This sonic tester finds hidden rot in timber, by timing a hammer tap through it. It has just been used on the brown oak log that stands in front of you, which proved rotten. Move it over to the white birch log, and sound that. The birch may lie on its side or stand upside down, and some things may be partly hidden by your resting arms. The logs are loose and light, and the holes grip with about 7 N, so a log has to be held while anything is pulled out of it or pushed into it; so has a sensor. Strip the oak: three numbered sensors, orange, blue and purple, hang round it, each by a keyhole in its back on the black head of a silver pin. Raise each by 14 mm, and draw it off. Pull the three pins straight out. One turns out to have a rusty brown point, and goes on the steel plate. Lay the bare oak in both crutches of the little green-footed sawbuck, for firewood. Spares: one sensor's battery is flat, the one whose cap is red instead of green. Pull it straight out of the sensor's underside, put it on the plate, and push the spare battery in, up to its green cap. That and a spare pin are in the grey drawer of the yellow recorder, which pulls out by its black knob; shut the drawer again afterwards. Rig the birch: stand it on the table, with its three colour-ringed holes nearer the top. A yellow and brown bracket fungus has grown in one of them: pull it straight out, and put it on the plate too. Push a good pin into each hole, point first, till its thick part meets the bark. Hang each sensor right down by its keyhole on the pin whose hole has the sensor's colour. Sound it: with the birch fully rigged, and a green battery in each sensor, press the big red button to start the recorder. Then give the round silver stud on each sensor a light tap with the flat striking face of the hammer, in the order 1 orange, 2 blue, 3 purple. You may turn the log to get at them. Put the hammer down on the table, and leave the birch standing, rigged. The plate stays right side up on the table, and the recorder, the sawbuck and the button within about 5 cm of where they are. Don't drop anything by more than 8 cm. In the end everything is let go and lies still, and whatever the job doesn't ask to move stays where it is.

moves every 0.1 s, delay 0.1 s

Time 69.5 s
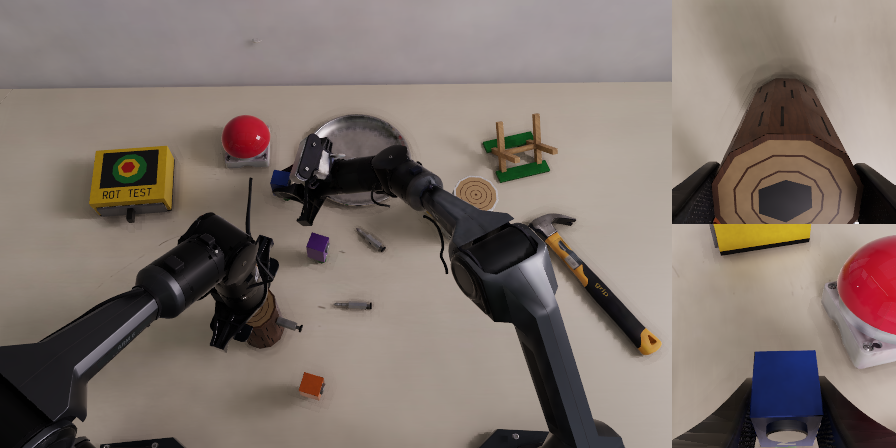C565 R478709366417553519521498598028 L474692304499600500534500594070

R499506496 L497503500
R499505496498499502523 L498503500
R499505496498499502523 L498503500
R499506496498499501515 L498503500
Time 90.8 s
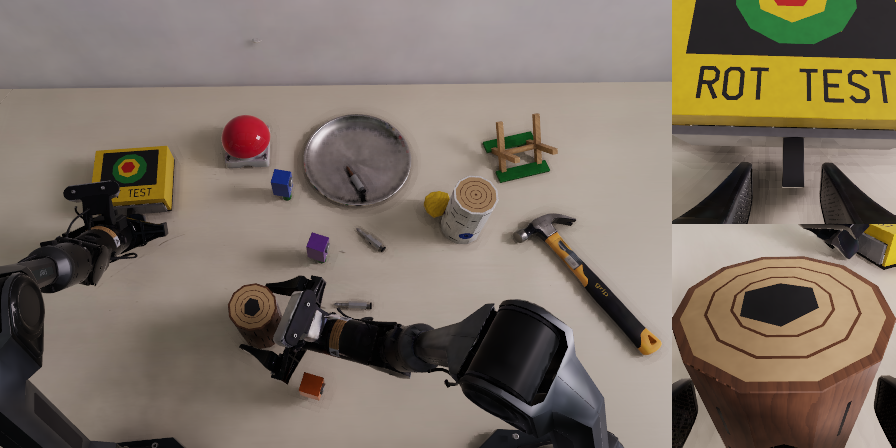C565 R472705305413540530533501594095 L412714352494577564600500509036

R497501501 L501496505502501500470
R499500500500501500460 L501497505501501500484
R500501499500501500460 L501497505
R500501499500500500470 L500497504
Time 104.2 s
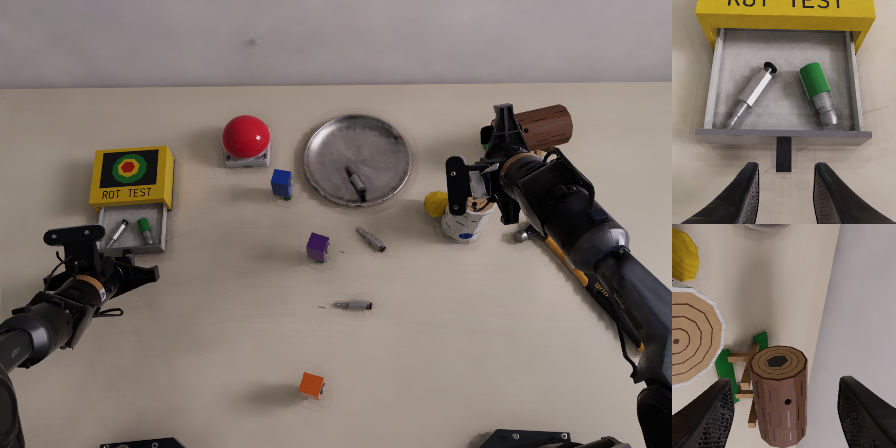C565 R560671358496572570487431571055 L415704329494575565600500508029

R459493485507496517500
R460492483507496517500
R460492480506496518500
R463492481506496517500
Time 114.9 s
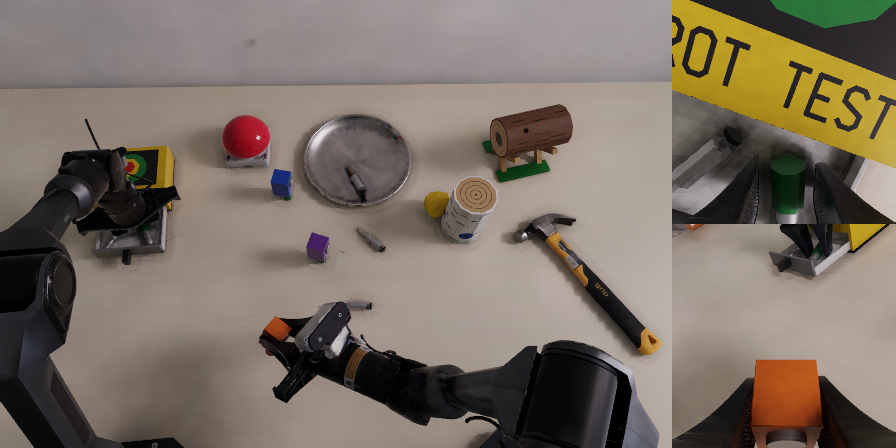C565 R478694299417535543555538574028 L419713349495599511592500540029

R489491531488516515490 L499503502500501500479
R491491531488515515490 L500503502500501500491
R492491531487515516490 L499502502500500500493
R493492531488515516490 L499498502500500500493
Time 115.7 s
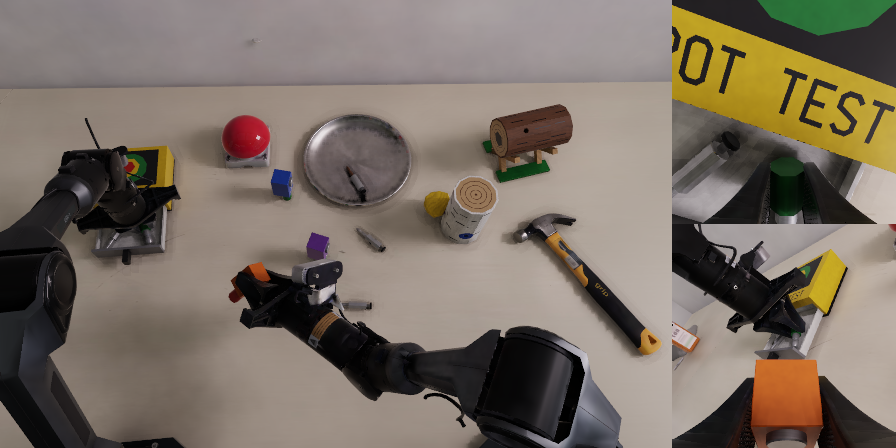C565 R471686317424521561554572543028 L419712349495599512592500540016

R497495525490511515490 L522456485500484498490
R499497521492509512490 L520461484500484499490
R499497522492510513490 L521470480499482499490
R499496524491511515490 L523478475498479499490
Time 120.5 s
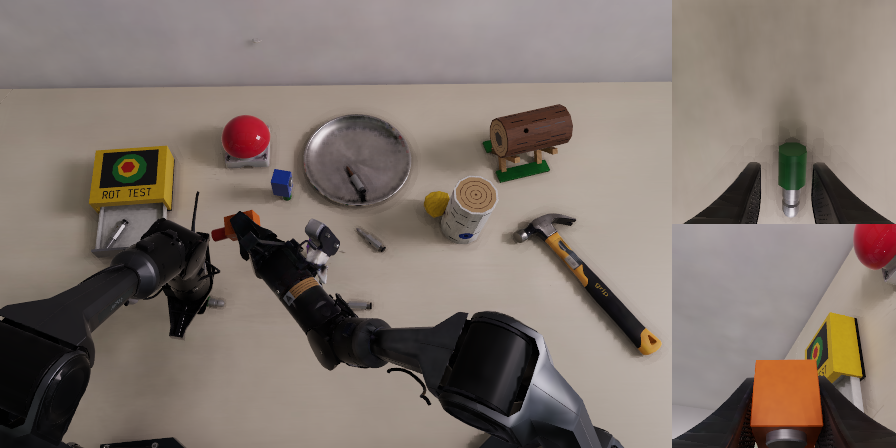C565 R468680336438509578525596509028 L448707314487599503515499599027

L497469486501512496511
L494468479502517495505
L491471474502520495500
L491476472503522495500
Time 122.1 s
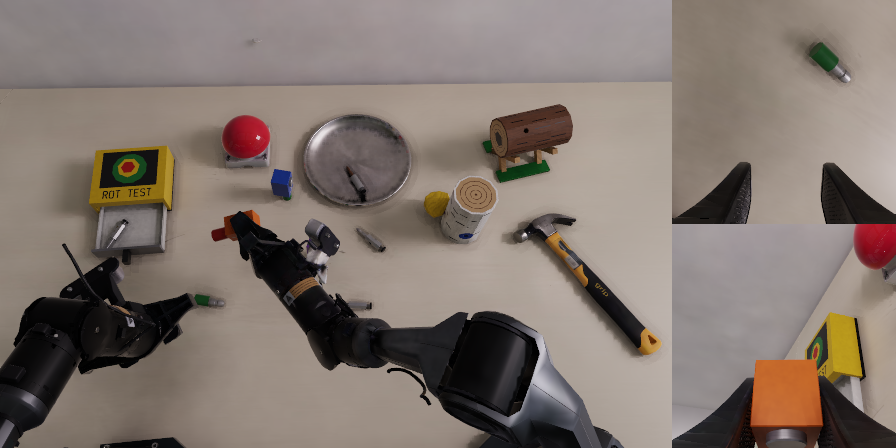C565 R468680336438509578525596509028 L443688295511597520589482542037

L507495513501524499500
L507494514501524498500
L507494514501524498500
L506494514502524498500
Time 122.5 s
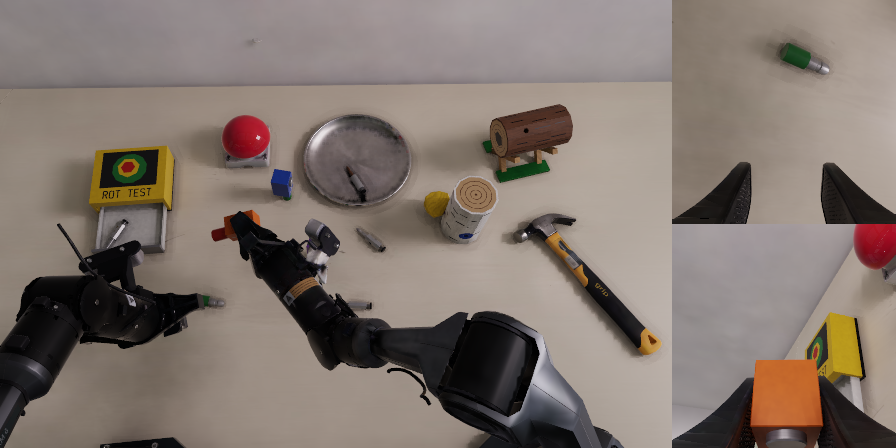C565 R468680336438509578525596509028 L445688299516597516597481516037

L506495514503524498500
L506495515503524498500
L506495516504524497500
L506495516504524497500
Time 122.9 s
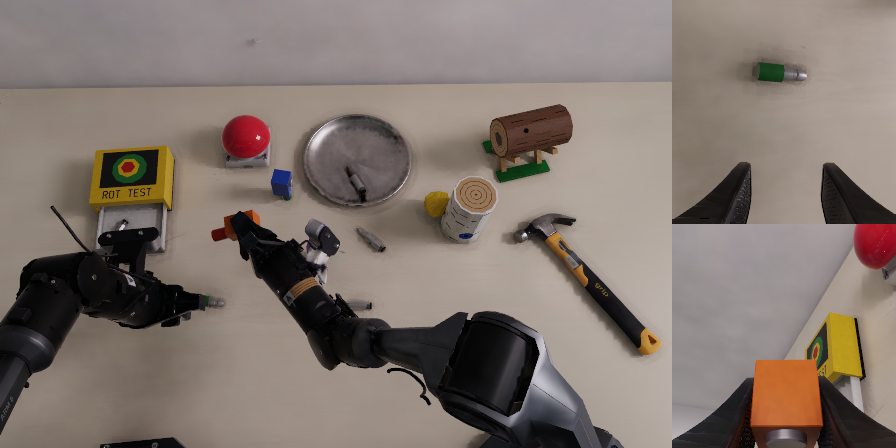C565 R468680336438509578525596509028 L446688304521597514597481489037

L505495516505524496500
L505495516505524496500
L504495517506524496500
L504495517506524496500
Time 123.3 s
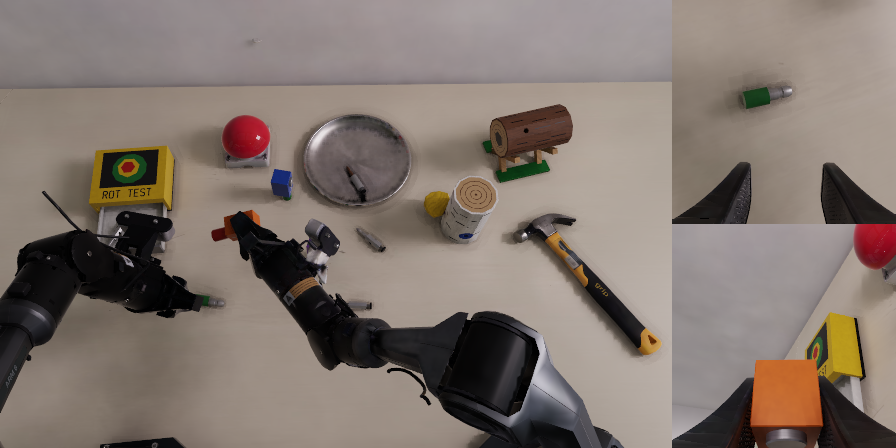C565 R468680336438509578525596509028 L447688309527595512590480462037

L504495517507523496500
L504495517507523496500
L503496518508523496500
L503496518508523496500
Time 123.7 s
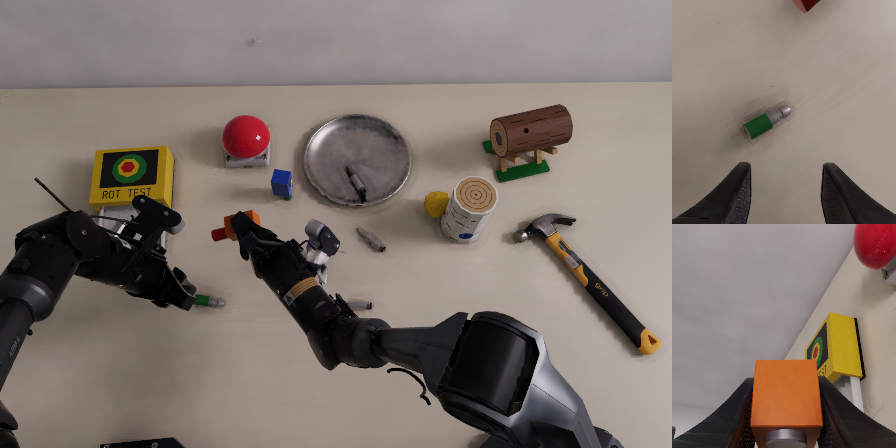C565 R468680336438509578525596509028 L447688315532594511576481438037

L502496518509523495500
L502496518509523495500
L502496518510522495500
L502496519510522495500
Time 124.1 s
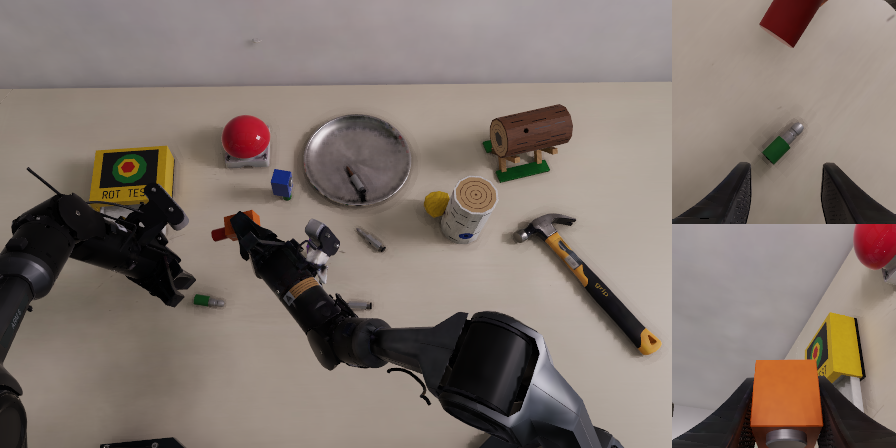C565 R468680336438509578525596509028 L447688320538592511557486419037

L501496519511522495500
L500496519511522495500
L500496519512522495500
L500496518512521496500
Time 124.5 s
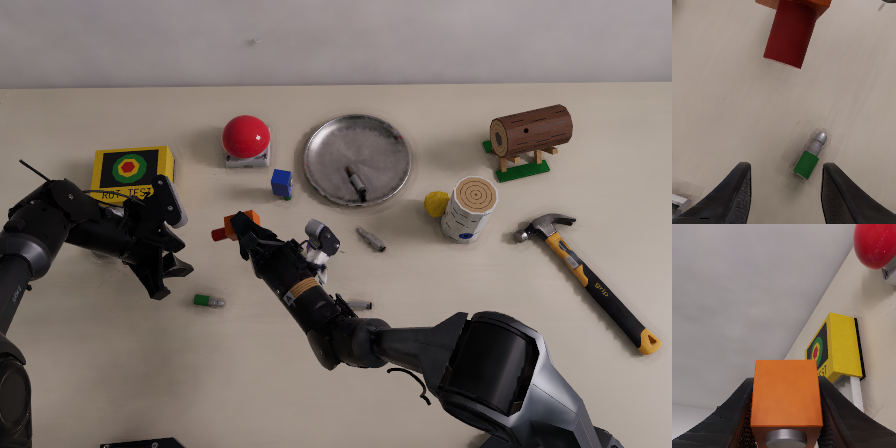C565 R468680336438509578525596509028 L447689326544589511535495406037

L500496518512520496500
L507494515510516496500
L512492512507511496500
L512492508504506496500
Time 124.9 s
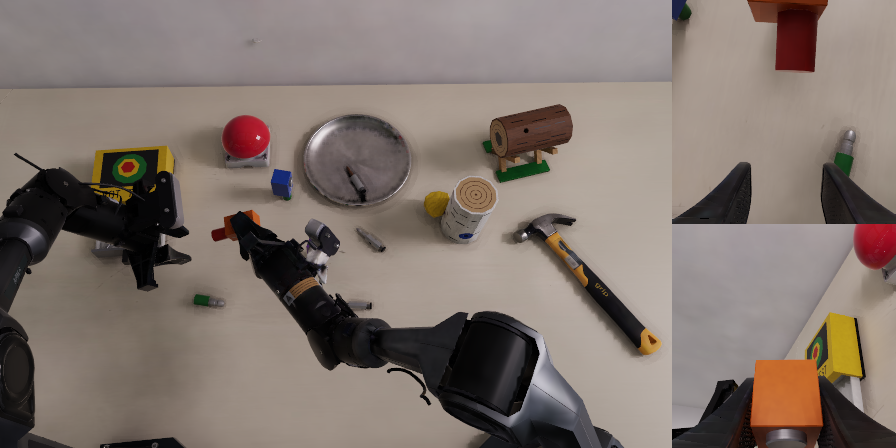C565 R468680336438509578525596509028 L447689331547587512516505401037

L513491505502503497500
L514492503501502497500
L514492503501501497500
L513491503
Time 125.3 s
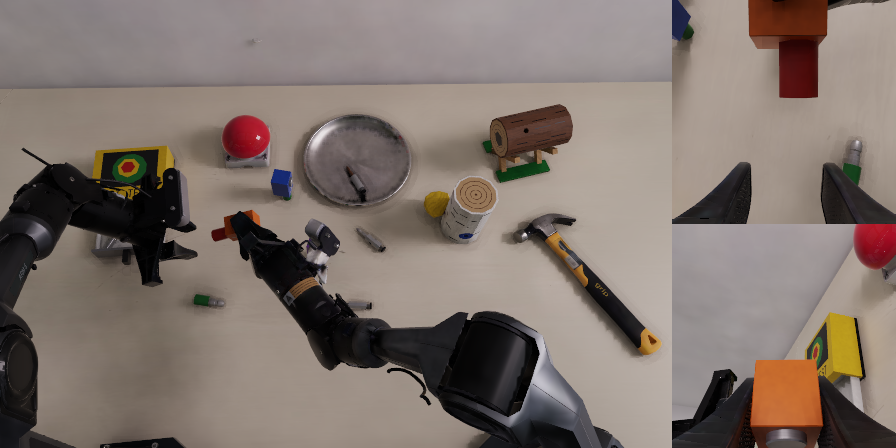C565 R468680336438509578525596509028 L450688332548587512513506401037

L513491504
L510491504
L510491504
L509491505
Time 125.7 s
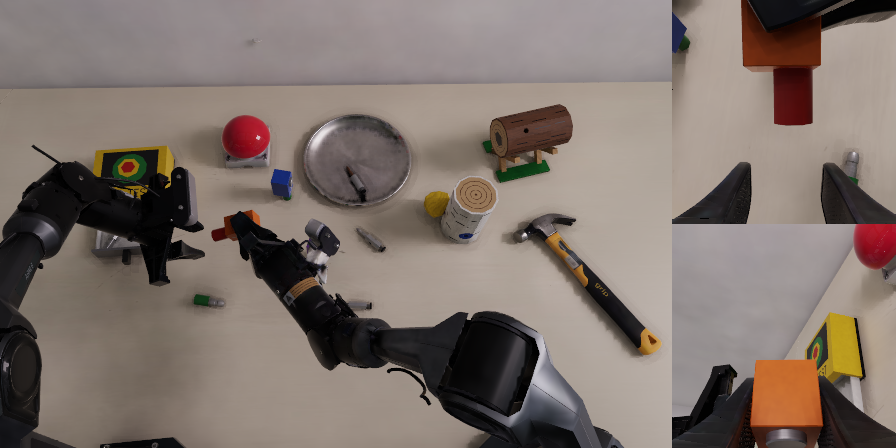C565 R468680336438509578525596509028 L453688331549587511513506401037

L508491505
L506492505
L504492504
L504492505
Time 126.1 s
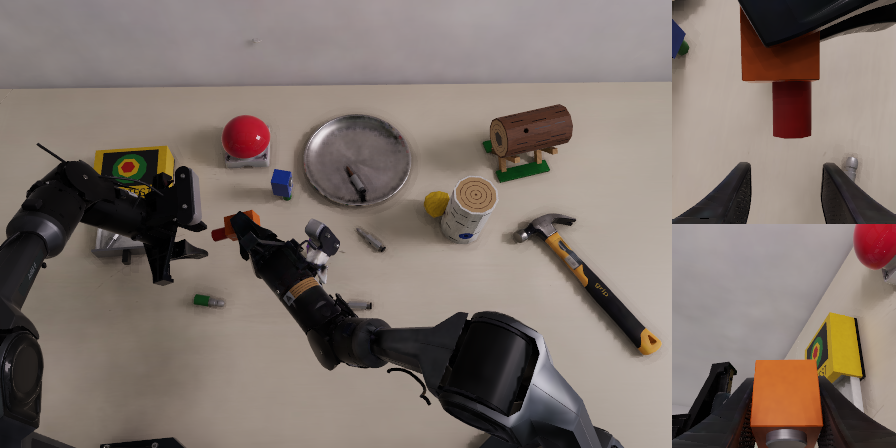C565 R468680336438509578525596509028 L454687332549587511513505401037

L504492505
L504492504
L503494503
L502496501
L501497501
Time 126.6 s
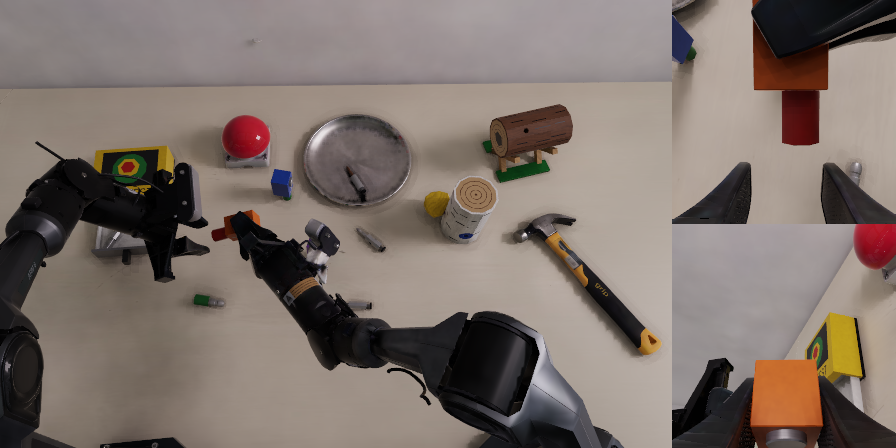C565 R468680336438509578525596509028 L455686333550586513514506401037

L501498500
hold
hold
hold
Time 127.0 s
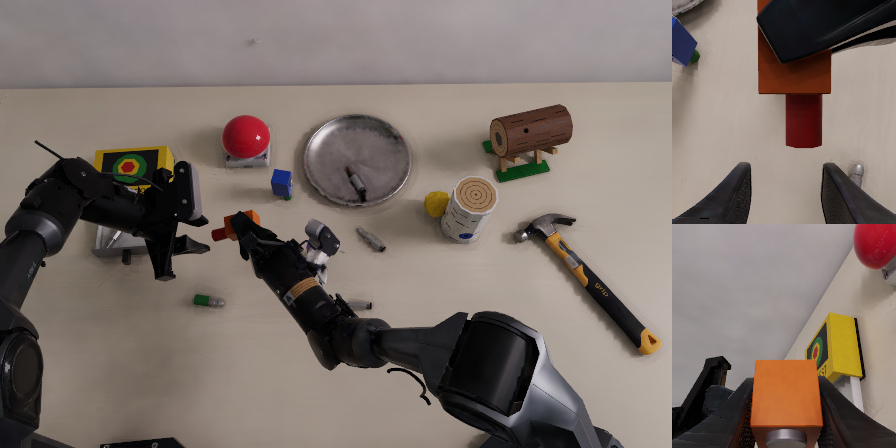C565 R468680336438509578525596509028 L455685333550585513514507401037

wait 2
L505498498499500500500
L510496498498499500500
L515493498497499500500
L517492497497498501500
L514494497498499501500
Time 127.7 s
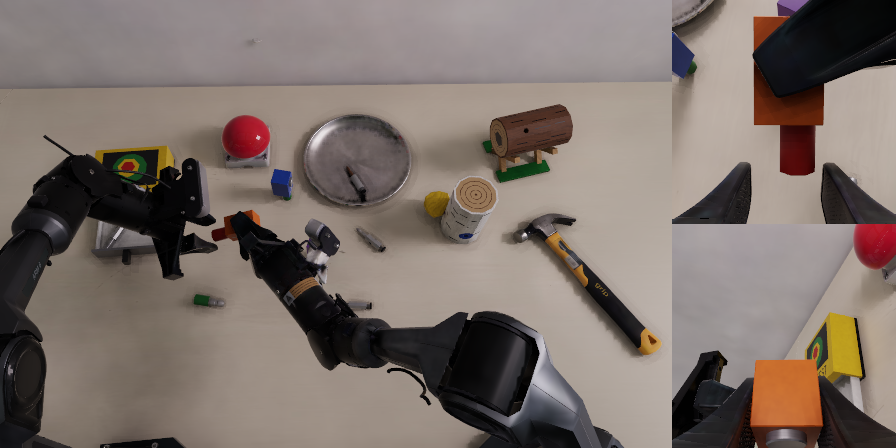C565 R468680336438509578525596509028 L459684333551585512515505401037

L509497497498499502500
L503500499
hold
L498501500500500501471
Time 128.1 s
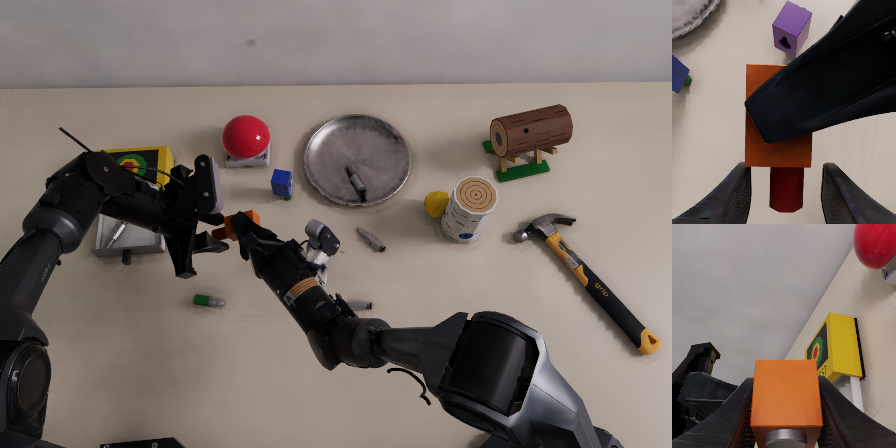C565 R468680336438509578525596509028 L463682332550586511516503401037

L497501499500500501471
L497502499500501501485
L497502500500501501493
L497502499500500501493
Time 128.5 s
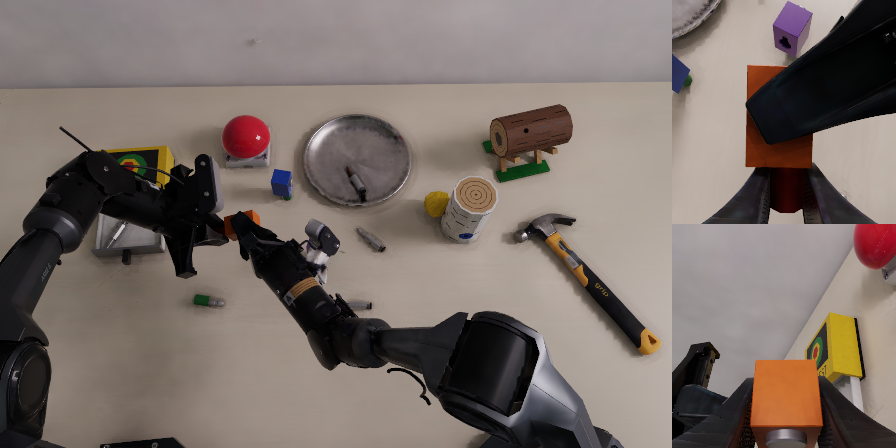C565 R468680336438509578525596509028 L463682332550586511516503401016

L497502499500500501493
L493503499
L489504498
L483505497
L479507497
R508500498 L474508498
R513500494 L472509497
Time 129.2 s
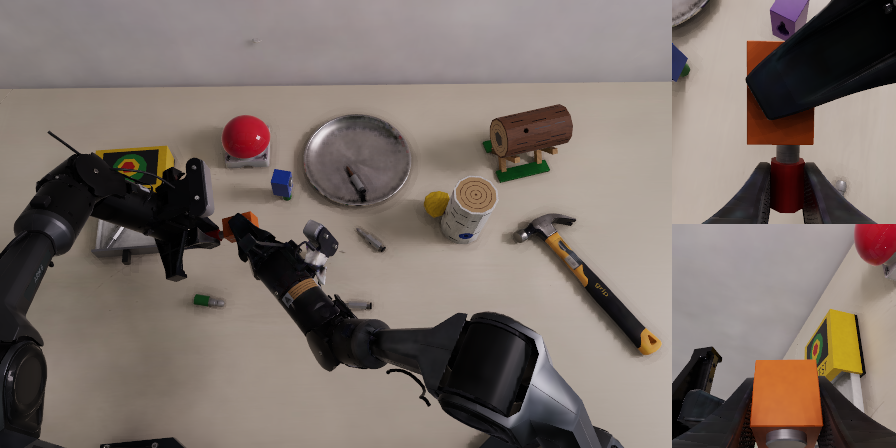C565 R468680336438509578526596509028 L457684331550586511516503401016

R517500488 L478508504499498501490
R518496485 L483507511499497501490
R511492488 L496506524498495502490
R504491491501499503490 L505504536497492502490
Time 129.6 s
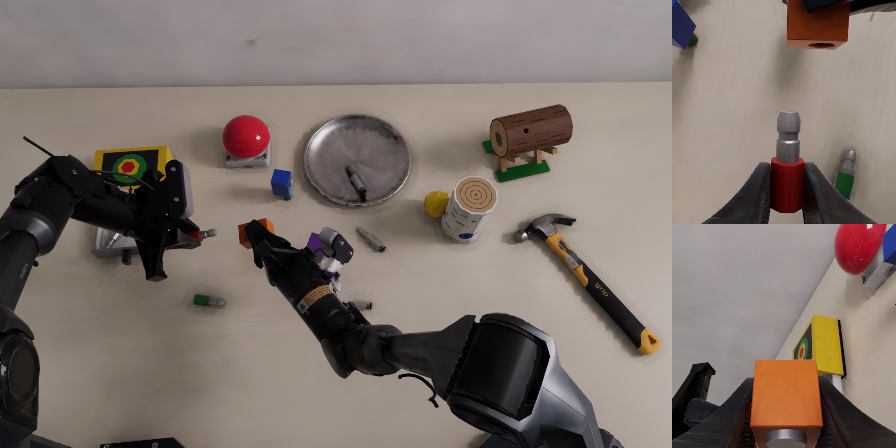C565 R475682333439511579528596508028 L451685334548587512517504402016

R499492494501499503490 L511503541497490502490
R498492495 L518504541497490501490
R498493495 L521505540498490501490
R498493495 L523506540499490501490
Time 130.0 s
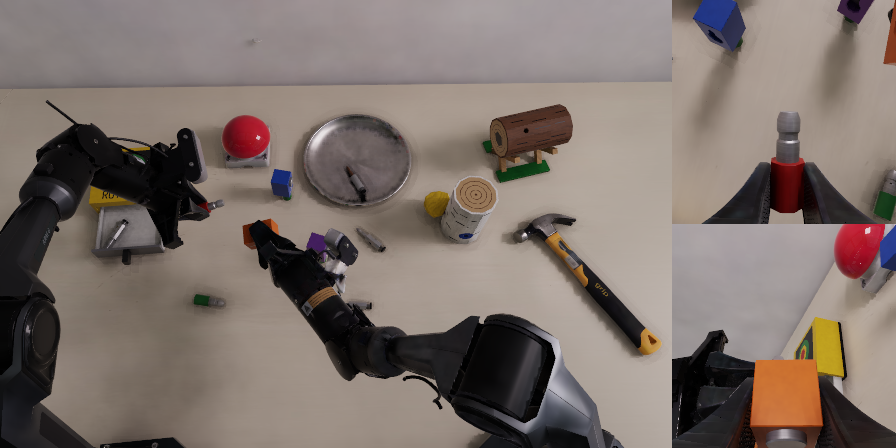C565 R475681333439511579527596508028 L455686347544589514527502404016

R498494496 L517505529499492501490
R498496497 L519505529500491501490
R499498498 L522506532500491500490
L527507537501489500490
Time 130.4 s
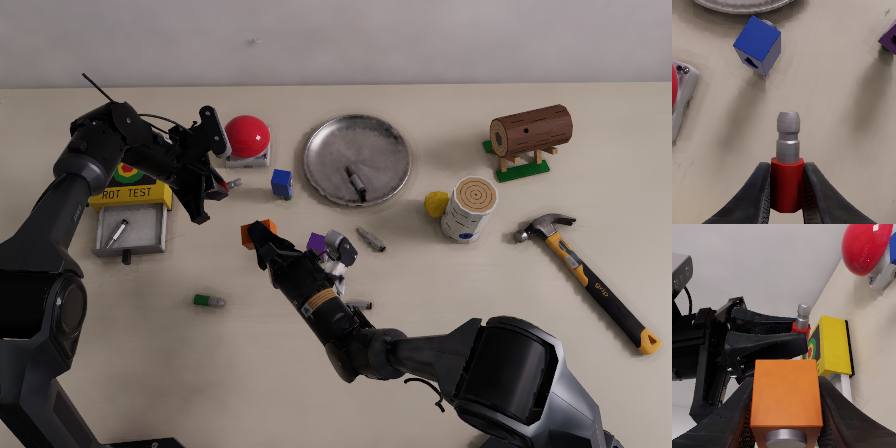C565 R475680332439509578525596509028 L461687356541590516534501406016

L521506528501492500490
L523506527501491499490
L527506529501491499490
L532507533502489498490
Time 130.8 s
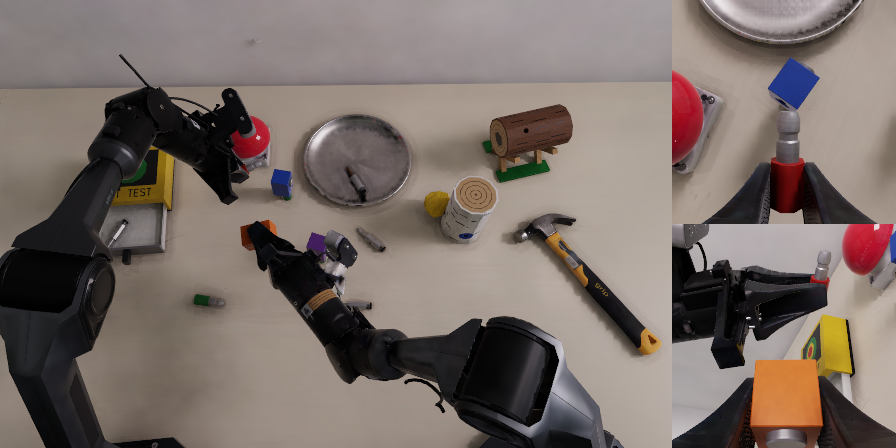C565 R475680332438509578525596509028 L468689365539590519542501409016

L525506525502491498490
L527507523502491498490
L530509525502491498490
L535511528503489497490
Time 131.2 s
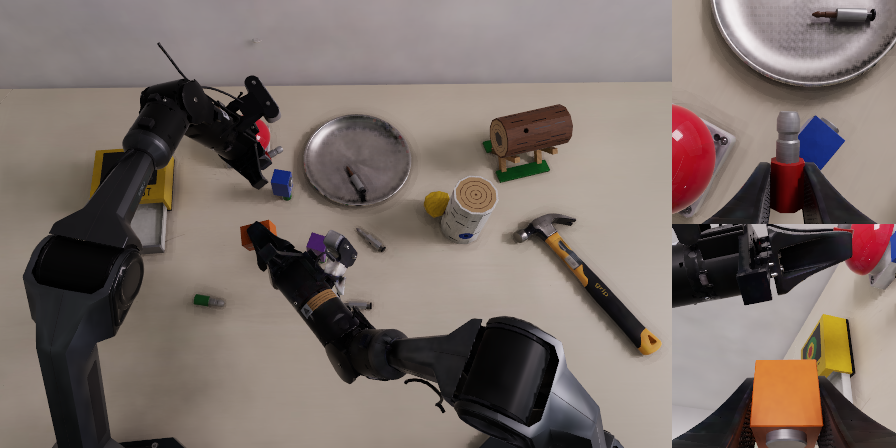C565 R475680332438509578525596509028 L477691373537590523550501413016

L527509520502492497490
L527513518502492497490
L530517518503492496490
L534521521503491496490
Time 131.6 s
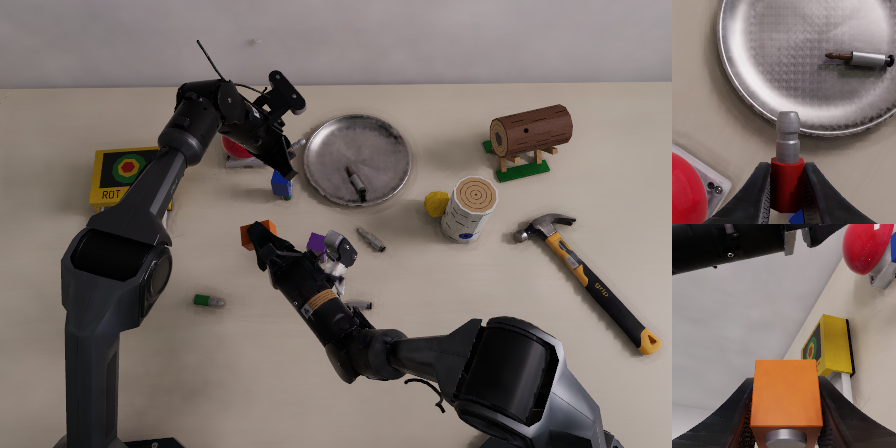C565 R475680332438509578525596509028 L485696378537589527557501418016

L526516515503494497490
L527517513503494496490
L529519514503493495490
L531521516503492495490
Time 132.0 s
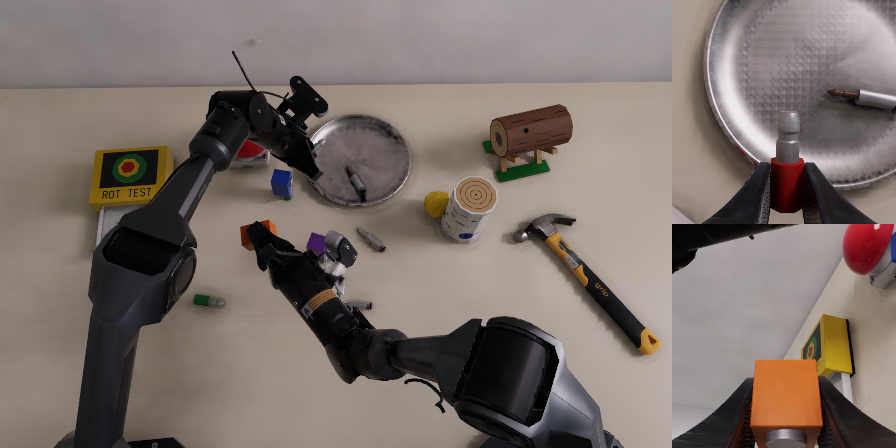C565 R475680332438509578525596509028 L493702381537588529561501421016

L526525513503493496490
L521527509503495496490
L512522508503497497490
L507517506502498498490
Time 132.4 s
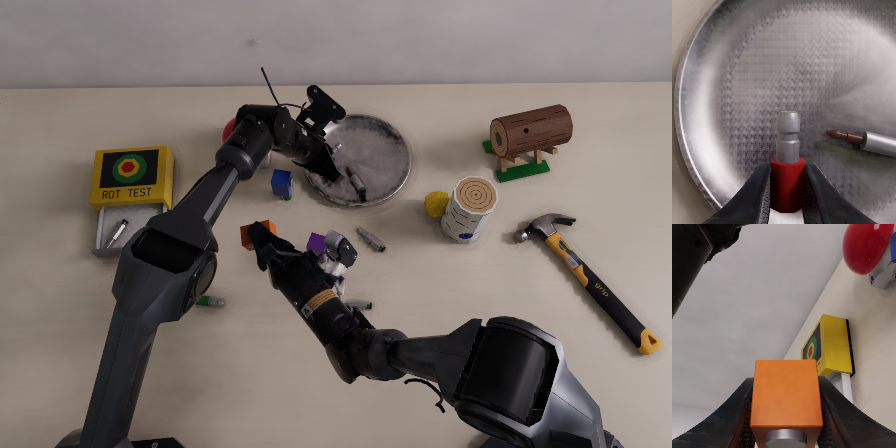C565 R475680332438509578525596509028 L500710383537587533565501424016

L504511504501498498490
L503506504501498498490
L503503503501498498490
L503503503
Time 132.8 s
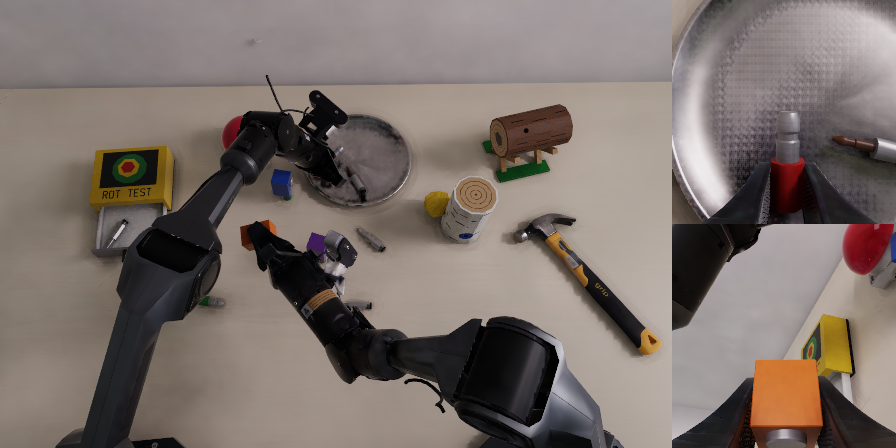C565 R475680332438509578525596509028 L501713384537587533566501424016

L503503503501498498522
L503502503501498498522
L502501502500499498515
hold
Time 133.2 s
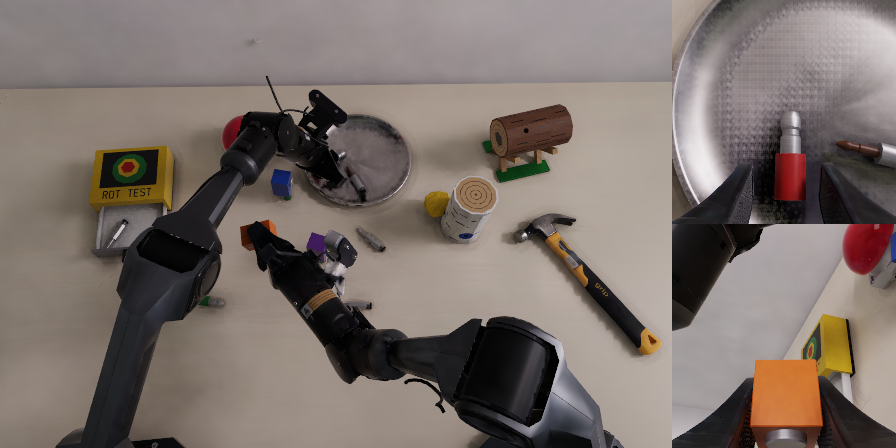C565 R475680332438509578525596509028 L501713385537586535566501425037

L496488496
L492475492
L484465488502503502492
L478457488504505503492
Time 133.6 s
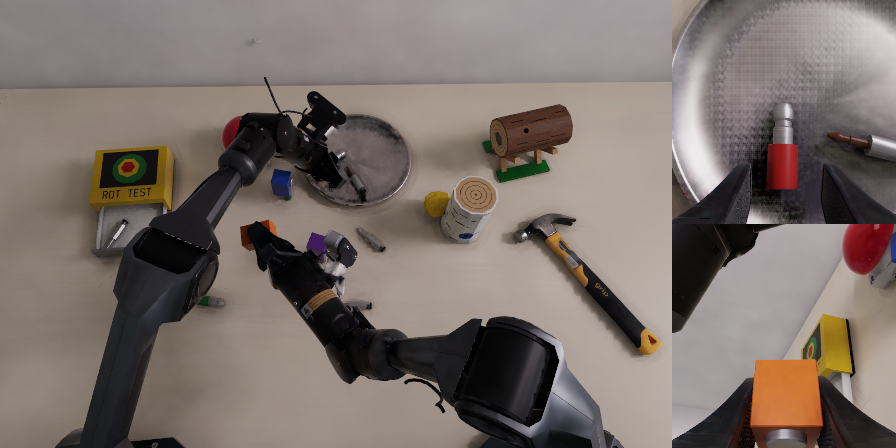C565 R475680332438509578525596509028 L500710382537586534566500425034

L474458487504507505500
L471462485504508506500
L469467482503509507500
L468469480503510508500
